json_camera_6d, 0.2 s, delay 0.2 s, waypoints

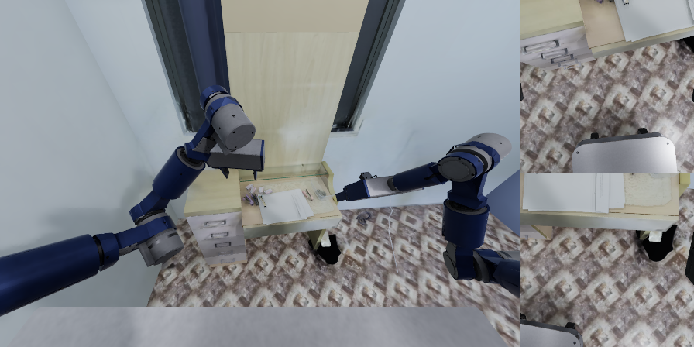R 307 73 592, -10 28 96, 98 -11 13, 86. L -61 4 575, 4 41 91, 99 7 -8, 86. Base. Camera 897, 0 -75 -66
{"right": {"position": [0.307, 0.073, 0.592], "rotation": [-0.144, -0.955, 0.260, 0.985, -0.112, 0.135], "gripper": 0.086}, "left": {"position": [-0.061, 0.004, 0.575], "rotation": [0.098, -0.910, 0.402, 0.994, 0.072, -0.079], "gripper": 0.086}, "base": [0.000, 0.000, 0.000]}

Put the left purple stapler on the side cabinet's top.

{"right": {"position": [0.308, 0.073, 0.591], "rotation": [-0.155, -0.954, 0.255, 0.982, -0.120, 0.146], "gripper": 0.086}, "left": {"position": [-0.060, 0.004, 0.575], "rotation": [0.099, -0.910, 0.402, 0.994, 0.072, -0.081], "gripper": 0.086}, "base": [0.020, -0.001, 0.001]}
